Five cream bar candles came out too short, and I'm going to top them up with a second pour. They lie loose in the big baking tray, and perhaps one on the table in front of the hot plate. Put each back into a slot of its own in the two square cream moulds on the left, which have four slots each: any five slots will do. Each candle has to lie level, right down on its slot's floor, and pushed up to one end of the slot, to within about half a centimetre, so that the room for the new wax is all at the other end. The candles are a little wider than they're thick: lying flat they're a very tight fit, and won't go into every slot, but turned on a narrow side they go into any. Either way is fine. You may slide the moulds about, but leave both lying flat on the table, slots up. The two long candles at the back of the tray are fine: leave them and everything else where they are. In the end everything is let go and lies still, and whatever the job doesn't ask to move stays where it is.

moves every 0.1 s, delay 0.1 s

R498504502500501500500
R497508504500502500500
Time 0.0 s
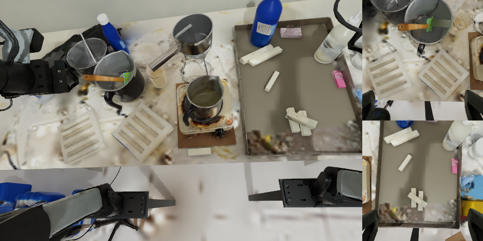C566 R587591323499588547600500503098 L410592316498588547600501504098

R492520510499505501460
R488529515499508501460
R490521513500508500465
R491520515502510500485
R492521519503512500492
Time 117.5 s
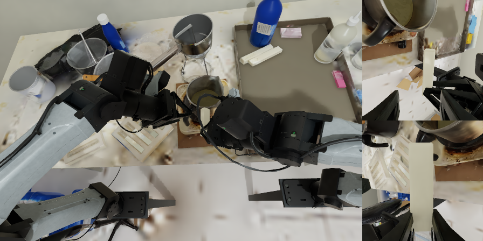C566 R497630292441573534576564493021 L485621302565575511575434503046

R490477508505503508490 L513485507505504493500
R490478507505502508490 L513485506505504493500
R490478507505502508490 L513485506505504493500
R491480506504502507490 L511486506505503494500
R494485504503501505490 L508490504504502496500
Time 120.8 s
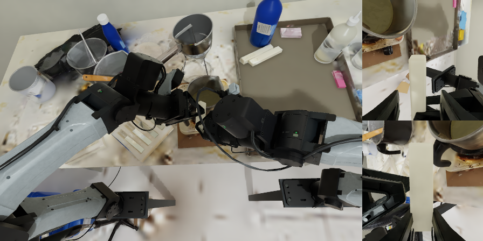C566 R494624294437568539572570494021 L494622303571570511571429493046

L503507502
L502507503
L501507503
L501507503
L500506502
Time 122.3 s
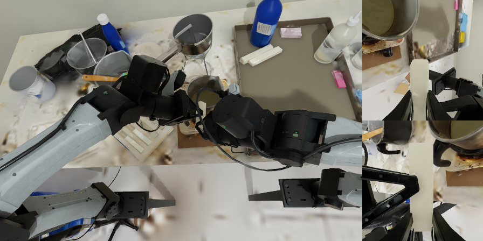C566 R494624294437568538572570494021 L495624304570570512571430495017

L499500500501500500491
L499500500501500500491
hold
hold
R500500501500500501522
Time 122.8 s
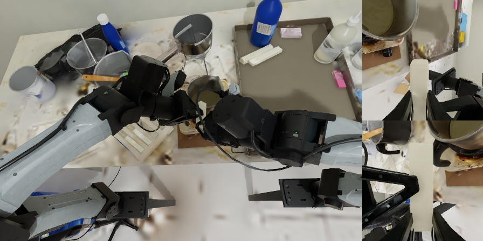C566 R495624294438568538572569494021 L495624304571570512571429495017

R500500501500500501521
R500500501500500501516
L501496499
R500503500 L501496499
R501503499 L501496499
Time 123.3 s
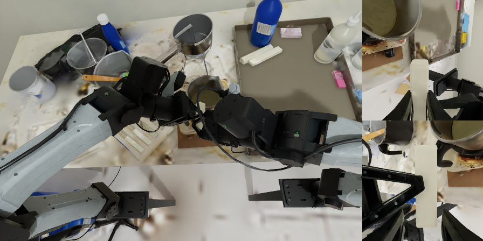C566 R494623294436567539571571494042 L494625304570570513571430495017

R504500497 L501496500
R507497496 L501497500
R517491492 L501498500
R526488489 L501498500
R537488489499500497540 L500496500
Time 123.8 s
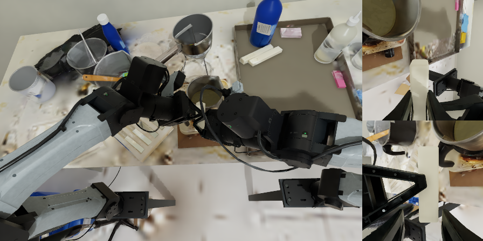C566 R496620293435565540569572495042 L494625304570570513571430494017

R544492490498500496540 L498495500
R540500491497499494537 L498494500
R543508494497499492517 L495490500
R545513495497498491509 L492487500500502499490
R545514495497497492500 L490485502
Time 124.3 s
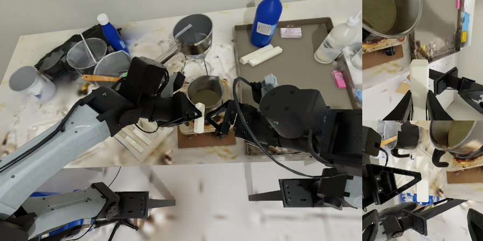C566 R512611291434562541567574495098 L493624303570571512572430494017

R545512495497497493500 L479486503502504501490
R543511493497496493500 L469488503502506503490
R533513492497495493500 L459496503503508505490
R523514491496494493500 L456502502503511506490
R513515490496494494500 L459508498503512506490
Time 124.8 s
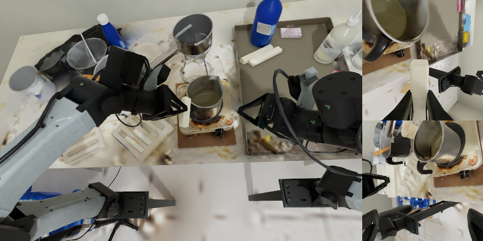C566 R527610292435562544567574494098 L481621307567573513574434490017

R507513492496495495500 L461510497503514506490
R504512493497496496500 L461512497503515506490
R502511495497497496500 L460513499503515506490
R502510496497498496500 L472511498501512504490
R502509497497498496500 L472511497501513504490
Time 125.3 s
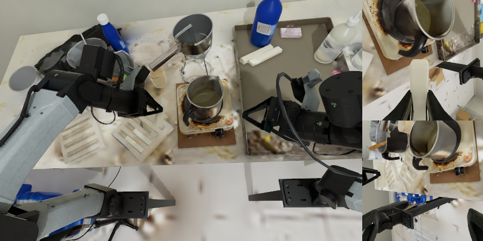C566 R528611291435564541569572495098 L464625309562578510578442478017

R502509497497498497500 L469511498501513504490
R502507498498499498500 L461513502502513505490
R501505499 L471511500500510504490
R500503499 L472512498501512504490
L468512498501512505490
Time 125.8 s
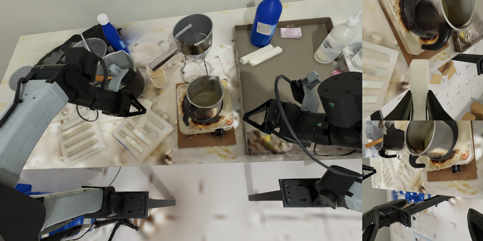C566 R529613290436566539570571495098 L453628310558581507578447467017

L458515501501512507490
L468513499500509506490
L469513498500511506490
L466513497500512506490
L458515500500511507490
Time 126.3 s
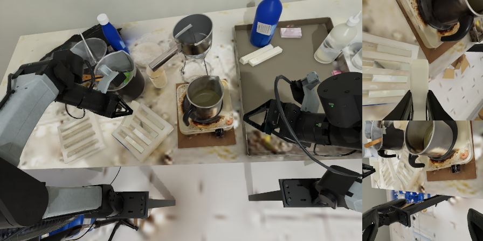C566 R529613290436567538570571495098 L438633313553585507577455455017

L467513498499509505490
L469513497499510505490
L467513497499511505490
L459516499499511506490
L468513497498509504490
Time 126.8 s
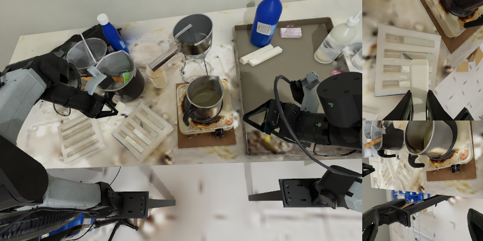C566 R529613290436567538570571494098 L423637316546589507576465446017

L469513496498510504490
L467513496499511505490
L460515498499511505490
L470514496498509504490
L470514497498510504490
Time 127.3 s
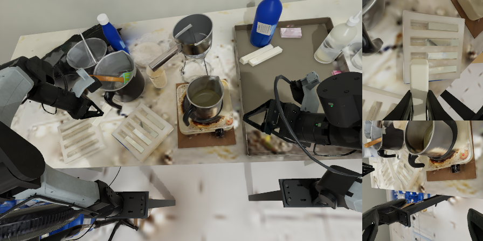C566 R529613290436567538570571494098 L409642317539592506573473437017

L467515498499510504490
L459516501499510505490
L468515498498508503490
L469515498499509504490
L467515499499510504490
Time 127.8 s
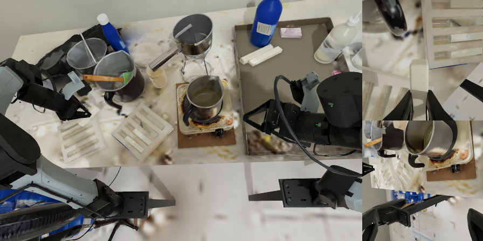C566 R529613290436567538570571494098 L397646319533594505568480429017

L459517501500510505490
L468516500499508503490
L469517498499509503490
L467517499499510503490
L459518501500510505490
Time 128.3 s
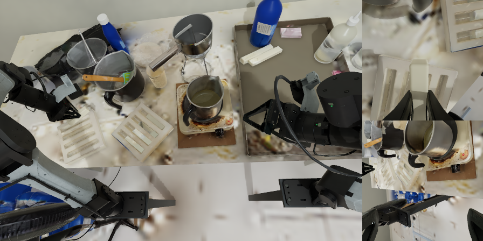C566 R529613290436567538570571494098 L383649321526596506561489422017

L469517498499508503490
L471520497499508503490
L472522498499509503490
L469525500499509503490
L476522498499507502490
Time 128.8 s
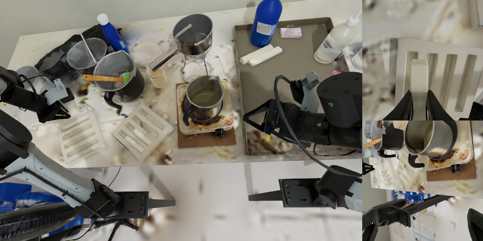C566 R529613290436567538570571494098 L369655323519598508554497416017

L483523496498506501490
L488522496498505501490
L490523496498504500490
L491524495497503500490
L494523494497502499490
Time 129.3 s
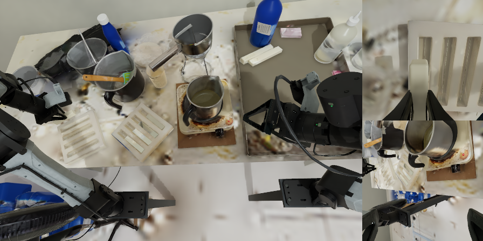C566 R529613290436567538570571494098 L363659324515598510548502412017

L497520492496501498490
L500521491496501497490
L502522489495501496490
L504525488495500496490
L505526488494500496490
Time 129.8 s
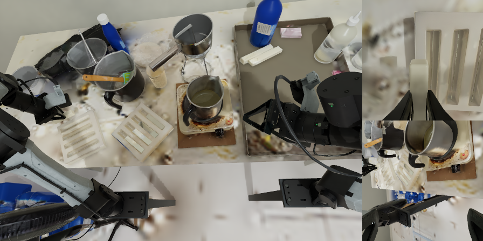C566 R529613290436567538570571494098 L361661326512599512545505411017

L506523488494500496490
L505519489494499496490
L506517488494499495490
L507516488494499495490
L507516488494499495490
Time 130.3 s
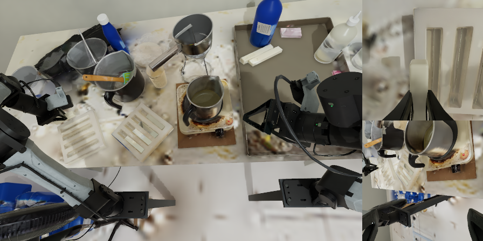C566 R529613290436566538570571494098 L360663326511599512545506411017

L507516488494499495490
L506514488495499495490
L505509491496499496490
L503503494498499498490
L502499497
